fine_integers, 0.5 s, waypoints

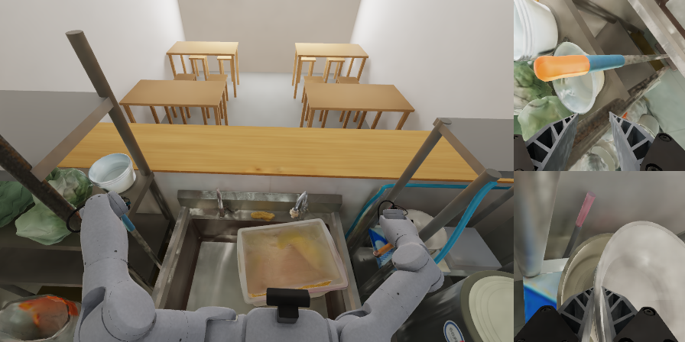R 548 -632 430, 42 -55 -72, -29 -83 47, 4. L 312 644 725, 33 52 -79, -50 -62 -61, 33. Camera -112 74 1457, 70 3 -71, 4 -100 0
54834,-63165,42979,24788,-2199,6754,412,31178,64415,72524,-23657,8009,-1989,3265

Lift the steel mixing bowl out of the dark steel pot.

54618,-62713,47235,25085,-2056,6019,0,31182,64398,72499,-23666,8010,-1990,3168
